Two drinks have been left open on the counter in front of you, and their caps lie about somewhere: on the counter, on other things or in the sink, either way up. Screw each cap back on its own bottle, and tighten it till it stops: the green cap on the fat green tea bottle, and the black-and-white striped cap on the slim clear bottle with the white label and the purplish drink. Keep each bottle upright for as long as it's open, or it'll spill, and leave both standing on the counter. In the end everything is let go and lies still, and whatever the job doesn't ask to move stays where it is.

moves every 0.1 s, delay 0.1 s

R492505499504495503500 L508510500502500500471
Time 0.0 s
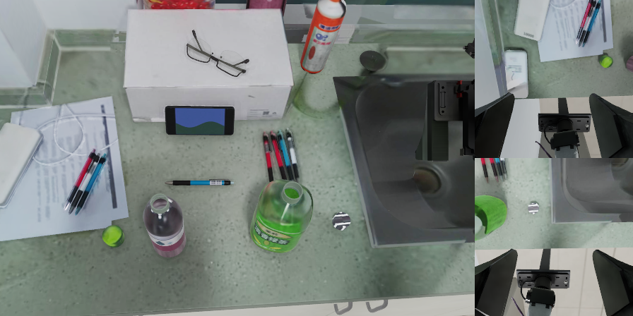C562 R581624325497588548600500506087 L405621317498586550600500505087

R484511498509489507500 L515521499505499500471
R477513496513484510500 L521527499508499501481
R473505498519481512500 L522520501513497502500
R472499502523480512500 L520514506517496502500
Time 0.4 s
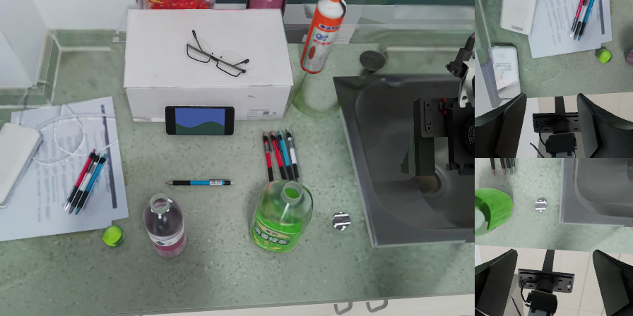C562 R577631322488587548599507513087 L411631314500588548600499502059

R471500504523480513500 L518515509517495502500
R470502505523479513500 L517518510517494501500
R471501505523479513500 L517518511517494501500
R470500505524478513500 L518517511517494501500
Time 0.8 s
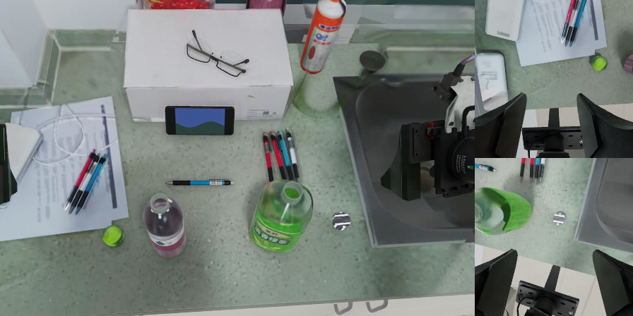C562 R570636321471578556595514528087 L418640313500584554600500501059

R470498504524478513500 L518515512517494501500
R469498503524478513500 L518515512517493500500
R470498502524478514500 L517515512517493500500
R470498501524478514500 L517515511518493499500
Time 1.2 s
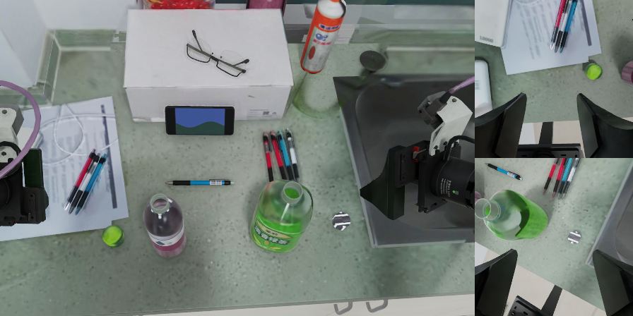C562 R562642320450562560585521549087 L426652312498579562600501501059

R470497501525478514500 L518514512518492499500
R469496500525478513500 L518514512518492499500
R470495499525478513500 L518514513518492498500
R470494499525478513500 L518514513518492498500
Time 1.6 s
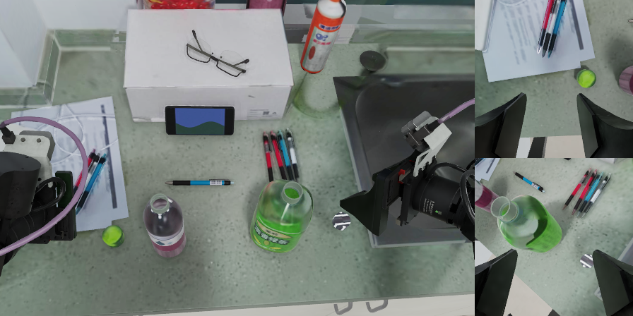C562 R555647320434548558574524563087 L433661311497574568600502501059

R470495498526478513500 L518513512518492497500
R469495496526478514500 L519512513519492497500
R468494494525477514500 L520513513518492496500
R470491495524478513500 L518512513517492496500
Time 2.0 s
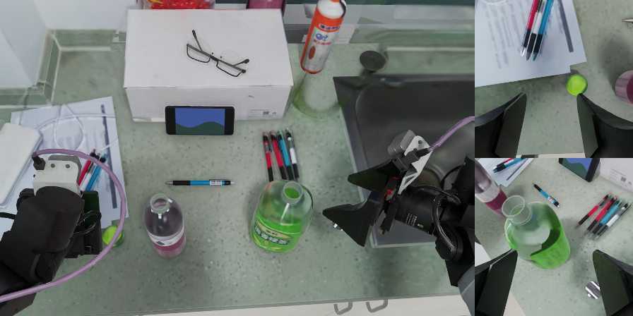C562 R547654319419527552557520579087 L440673311496566575600503502059

R474489496522480512500 L516510513515492496500
R478490496519483510500 L513506513514492496500
R484488496515487507500 L509498512513493496500
R486487495514489506500 L507497511511493496500
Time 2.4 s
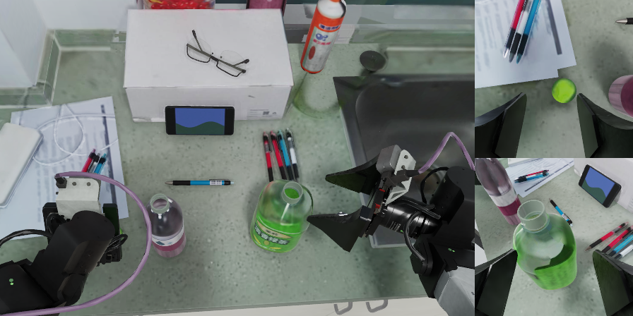C562 R540656319410511542543512589087 L446680311495560580600503504059

R488488495512490505500 L506498509510494497500
R488495493509490505500 L505501507508495498500
R489495493508491504500 L504503505507495498500
R490494493508492503500 L503501506507495498500
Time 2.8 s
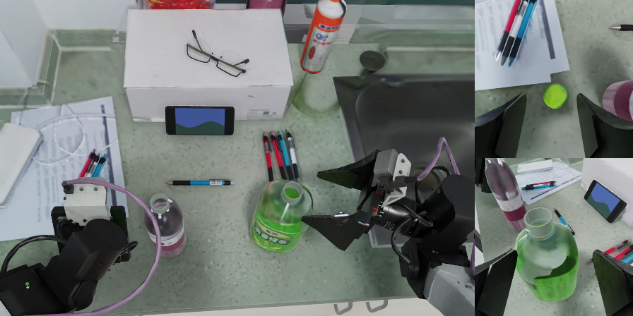C562 R538656319407503536536507593087 L448682312494556583600502506059

R491494493508492503500 L504500506507495498500
R491495493507493503500 L504501505507496498500
R492497493506493503500 L503500504506496498500
R494495493505495502500 L501498504505496498500
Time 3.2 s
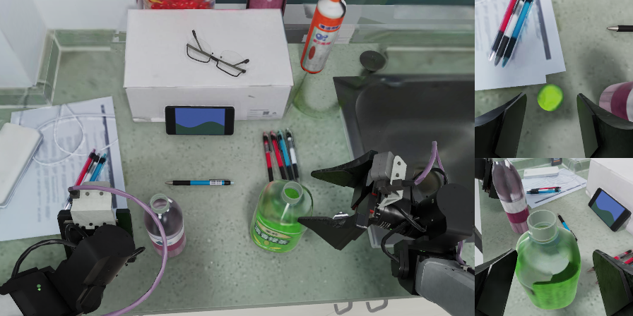C562 R536656319405498531531504595087 L450684313494553584600501507059

R496493494505496501500 L499495505505496498500
R497494493504497500500 L498495504504496499500
R497497494 L498496503504497499500
R497499494 L498497503503497499500
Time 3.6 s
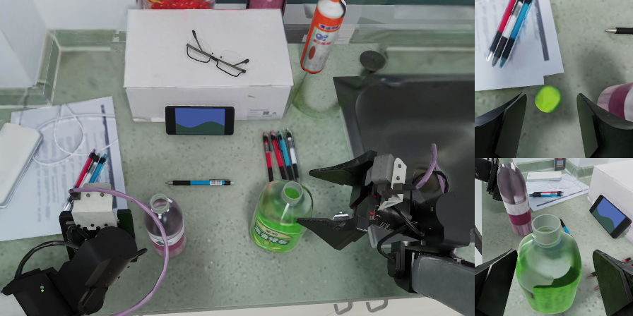C562 R535655319404496529529500596087 L451684313493552585600500508059

R498500495 L498498502503498500500
R498500497 L499498501
R499499499
hold
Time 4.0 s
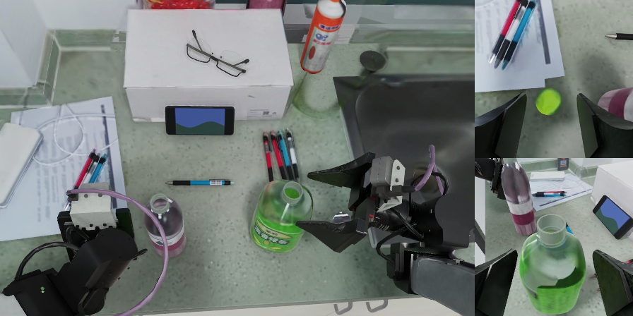C562 R534655317404496527527500596087 L450683314492549587600499510059

hold
hold
hold
hold
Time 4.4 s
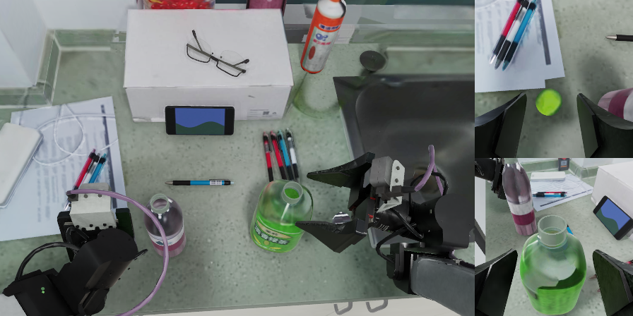C562 R534655317404496527527499596087 L450683314492549587599499510059

hold
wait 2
R496504501 L499511500
R492506502 L499520500
R492507502 L499520500
